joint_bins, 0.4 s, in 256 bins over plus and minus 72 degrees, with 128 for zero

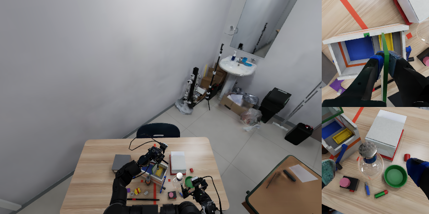R joints -62 34 38 130 45 22 -21, 204 -222 247, 79 30 -53, 36 -93 0, 93. L joints -67 -3 63 69 -53 17 86, 364 -41 239, 24 -17 -96, -62 -79 -1, 5. Camera -86 -20 1222, 70 -3 -71, -3 -100 2

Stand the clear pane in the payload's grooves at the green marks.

128 128 128 128 128 128 128 255 116 123 142 121 108 142 126 0
